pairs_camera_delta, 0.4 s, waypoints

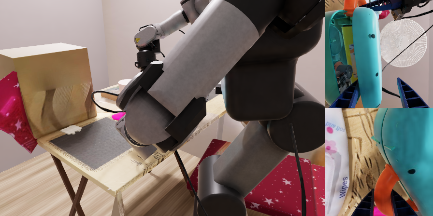R -56 -20 1103, 11 99 2, 55 -5 -84, 23. L 18 4 908, 30 -26 92, 7 -95 -29, 54. Camera 459, 0 -92 -40

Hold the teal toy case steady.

R: position x=+0 y=+0 z=+0 rotation rx=-0.1 ry=+0.0 rz=+0.0 grip=-23 | L: position x=+0 y=+3 z=+0 rotation rx=-0.4 ry=+0.3 rz=+0.6 grip=+1
